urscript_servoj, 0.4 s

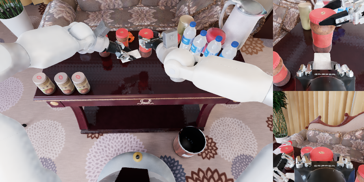R joints 55 53 -89 103 119 -1 31, 684 -12 224, 85 39 -35, 42 -91 0, 68. L joints 122 64 -61 -75 -106 5 37, 655 48 113, 31 -67 -67, -91 -42 0, 50. Camera 74 -1 764, 49 3 -87, 5 -100 0
servoj([0.9515, 0.9273, -1.5582, 1.7916, 2.0822, -0.0116, 0.5417]) # right
rq_move(87) # right
servoj([2.1253, 1.1207, -1.0631, -1.3010, -1.8478, 0.0870, 0.6537]) # left
rq_move(132) # left

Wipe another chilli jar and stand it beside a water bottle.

rq_move(188) # right
servoj([2.1410, 1.1225, -1.0649, -1.2997, -1.8450, 0.0704, 0.6467]) # left
rq_move(238) # left
